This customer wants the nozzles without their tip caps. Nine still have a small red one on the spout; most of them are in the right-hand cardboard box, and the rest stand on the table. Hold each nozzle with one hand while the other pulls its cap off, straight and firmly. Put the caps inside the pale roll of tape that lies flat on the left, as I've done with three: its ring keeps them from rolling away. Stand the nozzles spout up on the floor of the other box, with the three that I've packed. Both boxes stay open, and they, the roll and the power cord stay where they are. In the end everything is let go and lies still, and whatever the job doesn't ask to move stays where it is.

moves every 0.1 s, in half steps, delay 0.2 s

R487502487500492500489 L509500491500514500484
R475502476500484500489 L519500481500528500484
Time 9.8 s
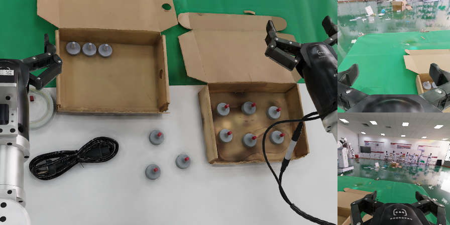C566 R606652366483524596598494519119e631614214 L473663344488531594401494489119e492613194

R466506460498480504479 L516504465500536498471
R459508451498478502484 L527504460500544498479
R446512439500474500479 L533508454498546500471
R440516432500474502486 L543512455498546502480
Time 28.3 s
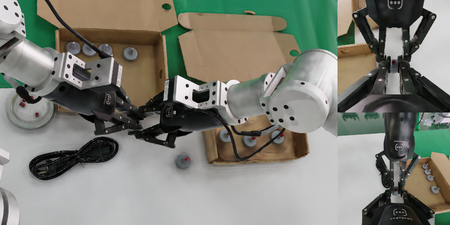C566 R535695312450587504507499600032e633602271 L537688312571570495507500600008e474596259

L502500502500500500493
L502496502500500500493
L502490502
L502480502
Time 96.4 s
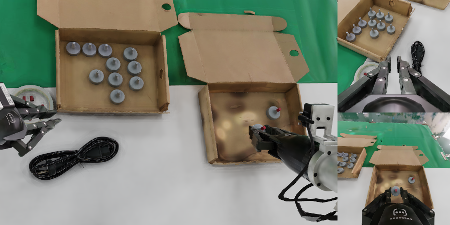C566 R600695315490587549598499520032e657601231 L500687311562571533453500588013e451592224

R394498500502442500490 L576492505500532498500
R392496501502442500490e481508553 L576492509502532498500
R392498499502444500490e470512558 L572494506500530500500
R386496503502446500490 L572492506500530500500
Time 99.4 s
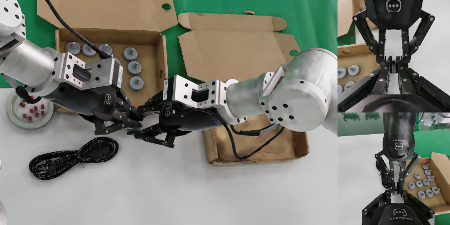C566 R534695311450586504507500600032e633601272 L536686312570571495507500600008e470595257

R522500507498514500490 L464482506500492500493
R525498518500524500490 L453480511500486500493
R516496529500536500490 L439498512500480502493
R506492538498544500490 L437510516500474500493
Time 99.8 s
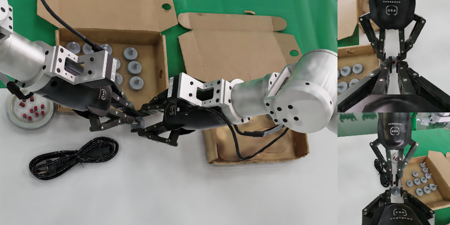C566 R538694314450586508516499599032e634602270 L531681312571570498503500600008e466594254

R497490542498552502490 L433518514500470500493
R498490540500556502490 L431520512498470500493
R498492534498558502490 L431518512498470500493
R496492536498558502490 L431518514500468500493
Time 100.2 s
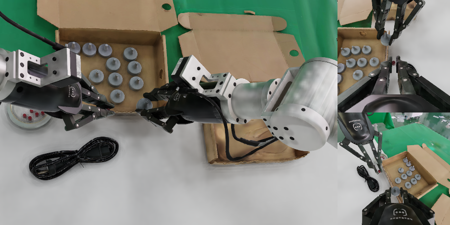C566 R540693325457586527552499586032e631606266 L518683316570570512484500599008e460594246

R496504534498558500490 L431518514500468502493
R498518528498558500490 L431520512500468502493
R499540510498558502490 L431518514500470500493
R502554494496560502490 L431520510498470500493
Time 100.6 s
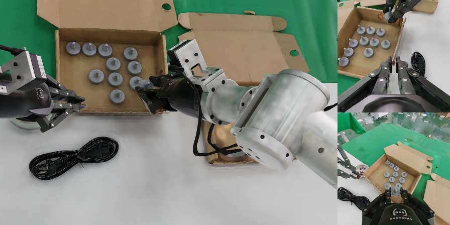C566 R540692334472586543583499556032e619613259 L505686319565570527462499593008e456594238

R501562480494554500490 L431522514500468500493
R501558484496548500490 L431524514500468500493
R503552486496538500490 L447540515498468500493
R503544488496530498490 L461550520498468500493
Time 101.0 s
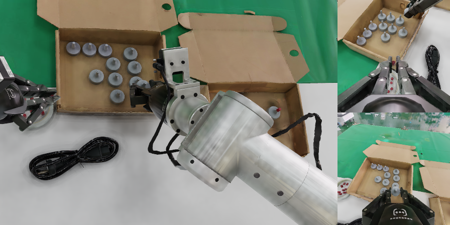C566 R540701335490586551598500518032e603616253 L492690323559570541443500582008e455595232

R504530494498516498490e481490521 L491556515500472500493
R502520496e506492528 L503556514500472500493
R511512509 L514548507498478498493
R506514502 L510538505498482500493
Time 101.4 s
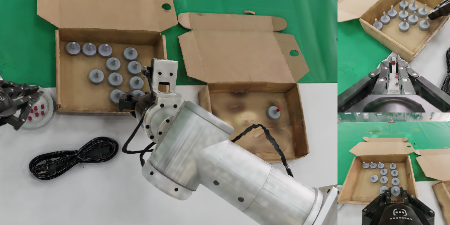C566 R540708333497587550600501505032e595615253 L487701327548571552427499568008e458599228

R504512500 L502526504500490500493
R504508500e505496514 L504516500
R502504502500502500514e507494518 L498508502500498500514
R508500506502500498509 L498500504500498500511
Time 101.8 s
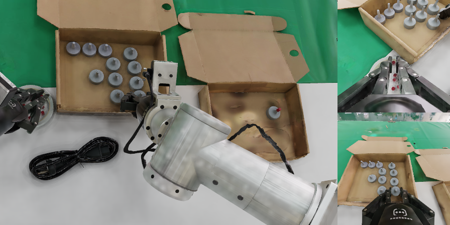C566 R539710333497587550600501505032e596614255 L489707327545571555423500563008e462602226

R508502502500500498507 L498498504500500500508
R506502500
R506502500
R504500500
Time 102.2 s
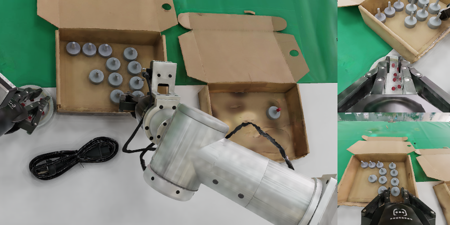C566 R540710333497587550600500505039e596614257 L488707328544571555422500563017e462603227

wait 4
R502480500 L498492498
R504460500 L496484496
R516434501 L491470489
R534420500 L489460483
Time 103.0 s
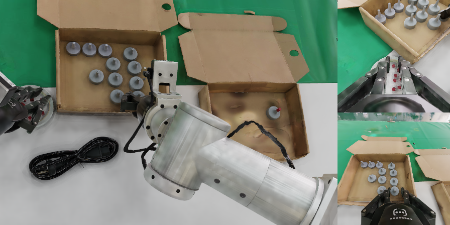C566 R540706333498587550600500505039e599614257 L488705328545570555422500563017e460601225

R574436495502502502500 L481448475
R607460488502504502500e607504490 L478442469
R635486482500508500500e613500479 L476448472500500500496
R629494486500508500500 L481456477
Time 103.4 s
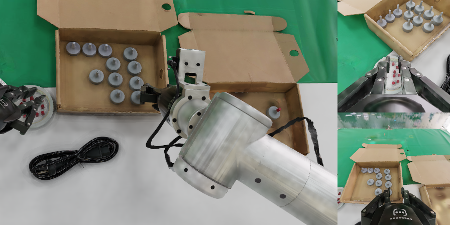C566 R555694332498587550600500504039e612615256 L485695323545571555422500563017e455596219

R631504482498510500500 L487470481500500500495
R631502484500510500500 L491480485
R635502484500512500500 L494490494
R635502482500512500500e588472443 L496496500
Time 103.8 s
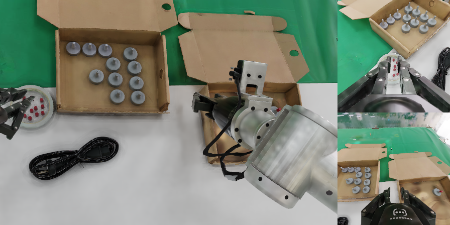C566 R581693330501586550600500498039e633612250 L482689320545571555423500563013e450591214

R635504482500510500500e582466441
R636508478498512500500
R621510485500510498500
R599510488500510498500
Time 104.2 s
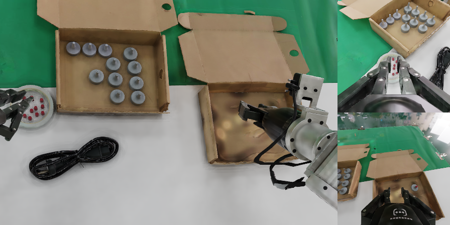C566 R608694327504587550600501490039e650605240 L482688319545571555423500563012e450590214

R571514486498508500500
R557512491500506498500
R530508494e507494484
R512504495
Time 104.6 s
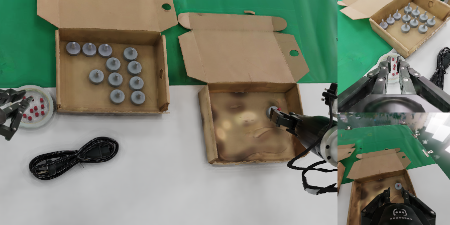C566 R623695325507586550599500485039e659599236 L482688320545571555422500563012e450590214

hold
hold
R500502496
R500502496
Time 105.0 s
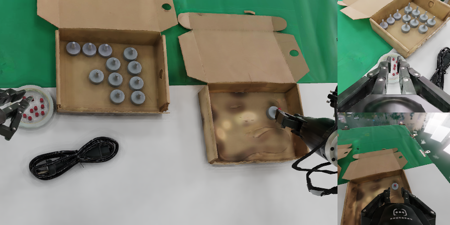C566 R624696325508586550599500484039e659599235 L482688320545571555422500563012e449590213

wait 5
R503522512
R505544524
R506554530
R506554532
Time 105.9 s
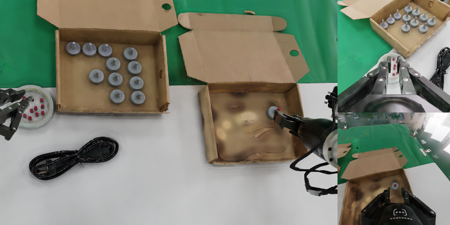C566 R625700327508586550599500484039e658600235 L482688320545571555422500563012e449590213

R506544528
R507532522
R505518514
R501510510
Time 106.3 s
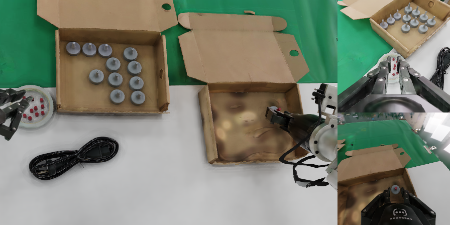C566 R626709332508586550599500484039e653604238 L482688320545571555422500563012e449590213

R500504508500500500461
R500502506500500502461
R500500504500500500470
R502500502500500500470
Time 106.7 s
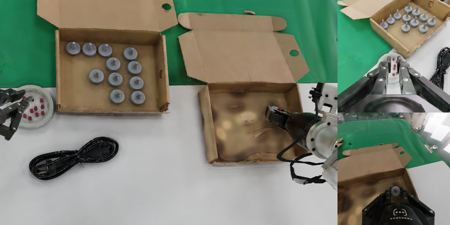C566 R625711333508587550599500484032e652604239 L482688320545571555422500563012e449590214

R502500500500500500470
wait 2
R502486500 L510500499500506500500
R502474500 L522498497500512500500
R492452500 L538498496500520500500
R484438497 L547498493500526500500
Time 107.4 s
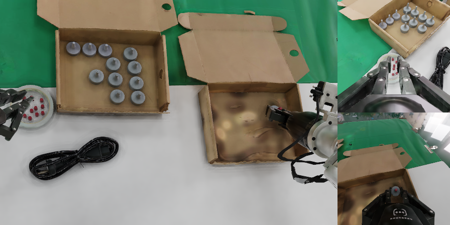C566 R626708333508587549599500484032e653603239 L484688319547571553425500566012e450590215

R446436493500486500490 L557496493500528500500
R417442485500474500490 L560494496500530500500
R393462479502462502490e498502496 L566494494502532500500
R387484477502452502490e496504496 L564494496502530500500
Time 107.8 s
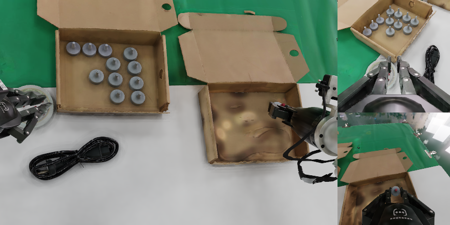C566 R616697330504587549600500492032e656602240 L495688317556571543439500579012e451592221

R384500469500446502490 L564494494500530500500
R386500469500444500490 L564492494500530498500
R389496475500442500490 L564492496500530498500
R387496477500442500490 L564496494500532500500
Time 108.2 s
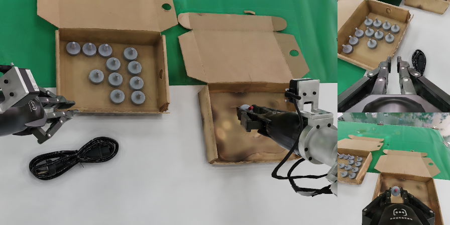C566 R593695324485587547595500530032e655601242 L507686315564571530458500591012e454594230

R393496481502442500490e486502539 L564494496500532500500
R389498479502442500490e477506545 L564492496500530500500
R389498481502444502490 L562492496500530500500
R389498481502442500490 L563494492502532500500
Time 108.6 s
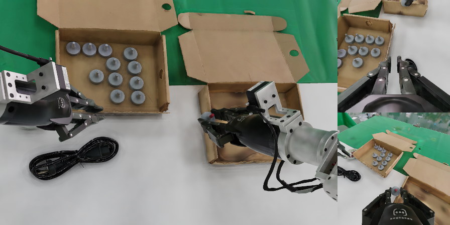C566 R570696318467587536574500568032e653601250 L520686314569571515478500598012e459595241

R395496486502444500490 L552494495502530500500
R395496486502444500490 L544496495500528500500
R414498497502446500490 L530496500500520500500
R428498502502450500490e439500554 L522496499500516500500
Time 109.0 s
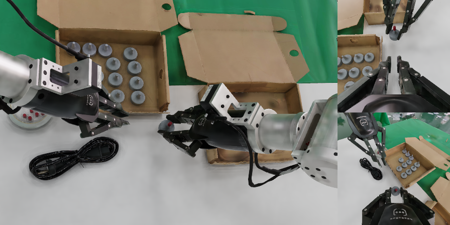C566 R547696311454587519539501592032e645601262 L531685312571570501500499600012e465595251

R457498515504462498490e448504537 L508500498498510502500
R465498510500470500490
R487500513500486498490
R497498512
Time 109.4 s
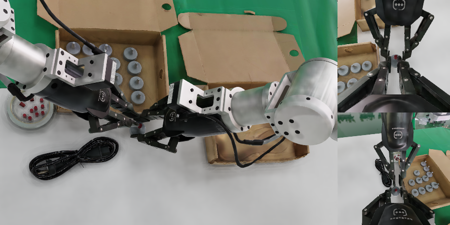C566 R536695310450586503508501600032e636601272 L534684312571571496506500600012e469594258

hold
hold
hold
hold
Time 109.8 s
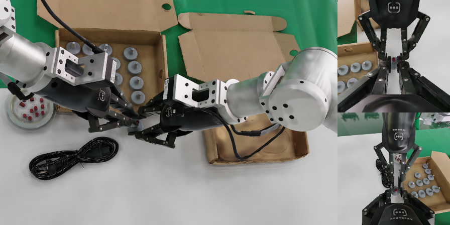C566 R535695311451587503508500600032e633600274 L534685312570571495507500600012e470594258

L508510500
L516520501
L518520501
L514516499
Re499510490 L508512498500500500488
Re497510488 L504508498500500500488
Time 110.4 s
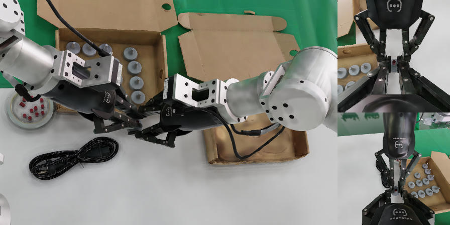C566 R535695312450587503508500600032e633600274 L537688312570571495507500600012e472595259

L500504498500498500493
L500504498500498500493
L500498498500500500493
L500492500
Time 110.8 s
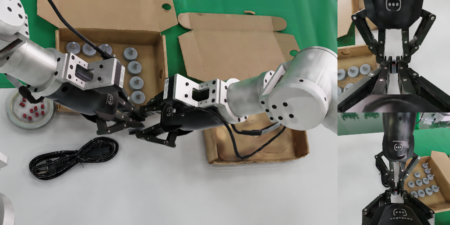C566 R536695312451587503508500600032e633601273 L538688312571571495507500600008e472596259

L500482500
L502474498
R512502503 L488466499
R522502507 L474464500
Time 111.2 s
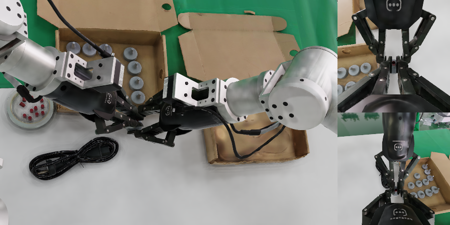C566 R535695312450587504508500600032e633601273 L537686312570571495507500600008e470595258

R500496530500514500490 L437482508500488500493
R473492546502528500490 L421492509502480500493
R440484558502540502490 L400514504500468500493
R430484564500550502490 L393520506500462500493
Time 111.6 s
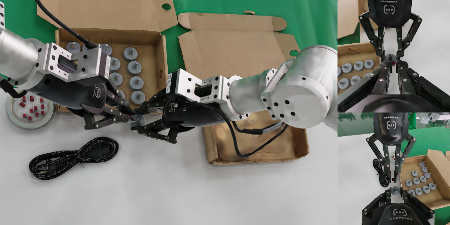C566 R535695317451587509518500598032e630602273 L527681312571571500501500600008e465593253

R426484566500560502490 L384528503498456500493
R428486564498564500490 L386524503500454500493
R444524539498560502490 L384528501500452502493
R467562522500556502490 L386526499498454502493
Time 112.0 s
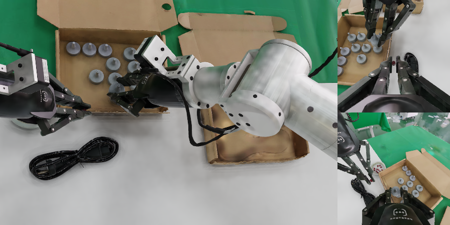C566 R521691332460587529558499582032e615606271 L505685315568570521471499596008e456593240

R494584496496544500490 L388530501498454500493
R497574488496534500490 L385532505498452500493
R504554494496520498490 L419554507498454500493
R501540490496504498490 L455572515500458500493
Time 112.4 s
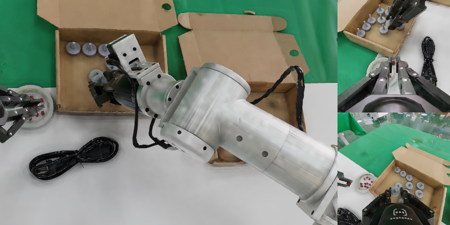C566 R517703337471586542582500558032e599610266 L482690316558570542442500581008e453594229

R504524500e501492514 L495572512498468498493
R504516502e505492516 L505562510498474500493
R507508508 L506540508500484500493
R508506506 L506528502
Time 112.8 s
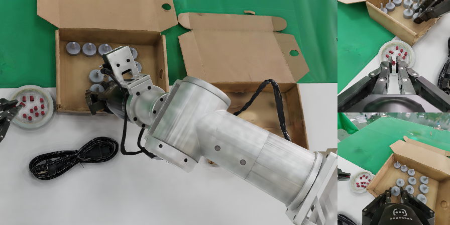C566 R516709334472587541583500556032e595610265 L477704320545571554424499565008e457598224

R504504504500502500514 L496512504500498500514
R504502504500502500509 L498502504500500500510
R502500504502500500507 L498498504500500500508
R502498504
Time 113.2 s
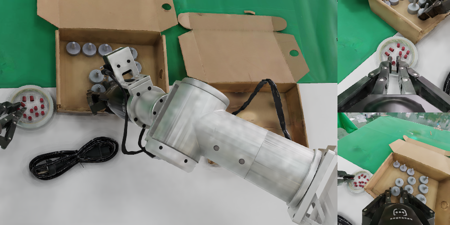C566 R517710335472587541583500556039e595609266 L478707320545570555422500563016e460601224

R502500500e506496508
R504502500e506496508
R504498506
R504498504
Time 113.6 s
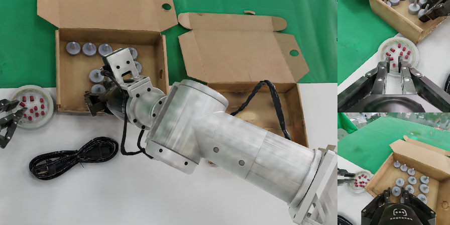C566 R516710334472587541583500556039e595609266 L478707320545571555422500563017e460601225

R504500504
R504500504
R506500504
R504498504
R504498504
R504500504
R504500504
R504500504
R504498504
R504498504
hold
R504500502
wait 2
R502480502 L498490498
R500462502 L496478496
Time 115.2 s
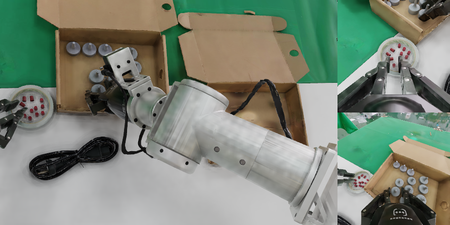C566 R517710335472586542583500556039e596609267 L478707320545571555422500563017e459600224

R496434502 L491462489
R496416502 L489452483
R524410497502498502500 L479436475502500502510
R555414489502494504500 L474428468502500502510
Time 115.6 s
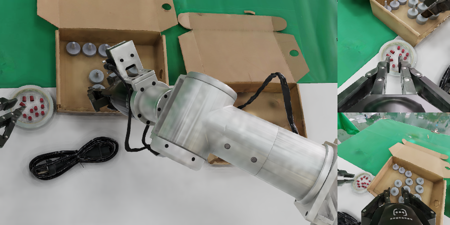C566 R518699335473587541583499556039e602609268 L477700319545570555422501563017e455596219

R591444482504492504509 L470430462500502502538
R604466474504490504509 L470434460500502500534
R614480467502488502529 L474444464500502500540
R612474471504488504525 L478456469500502502539
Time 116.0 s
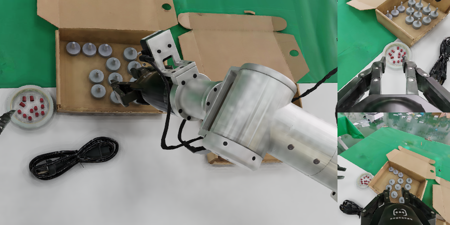C566 R534687331469585541580500560046e621607267 L471686312545570556422500562050e448586210

R610476473504488504539 L487470477500500500540
R608478473504488502527 L489480483500500500540
R592480478504490502539e597454450 L494492492500500502532
R575484481504490502527e579456453 L496496498500500502520
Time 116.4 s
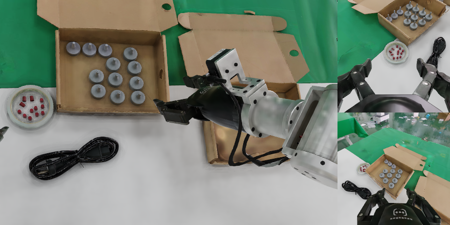C566 R556682326463584541574500567088e646601260 L468679308545570555422500563099e444579205

R551490485502492504522 L500498500500500500509
R539494490502494502510
R516498495
R504502496
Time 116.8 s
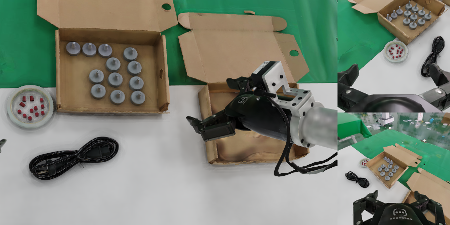C566 R568679323459582540570500572119e659593254 L468679307545570555422500563120e444578204

R498500498
hold
hold
hold
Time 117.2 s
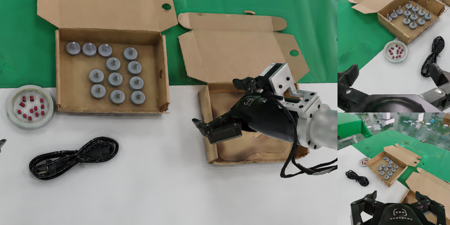C566 R569679323459582540570500572119e661592253 L468678307545570555422500563120e444578204

hold
hold
hold
hold
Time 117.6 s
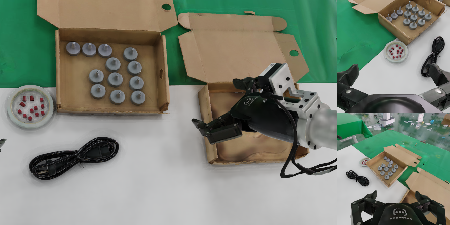C566 R569679323459582540570500572119e661592253 L468678307545570555422500563120e444578204

hold
hold
hold
hold
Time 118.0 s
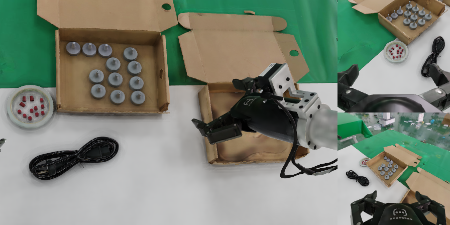C566 R569679323459582540570500572119e661592253 L468678307545570555422500563120e444578204

hold
hold
hold
hold
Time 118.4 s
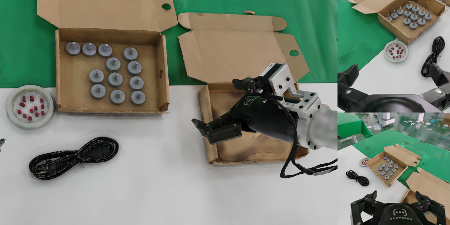C566 R569679323459582540570500572119e661592253 L468678307545570555422500563120e444578204

done
